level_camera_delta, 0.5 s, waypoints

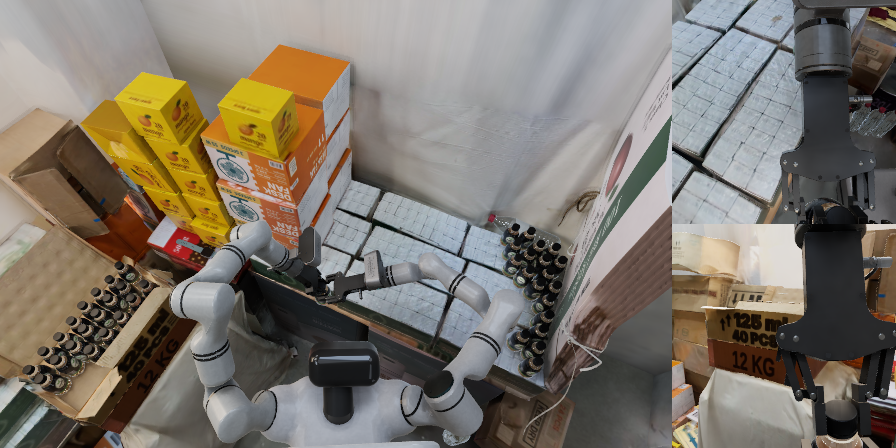R -60 1110 476, -92 39 -3, -3 1 100, 45. L -67 1070 475, 46 89 1, 3 0 -100, 25. Camera 1303, -2 84 54, 100 2 0

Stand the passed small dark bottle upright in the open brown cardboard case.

R500501501500500500518 L500499500500500500475
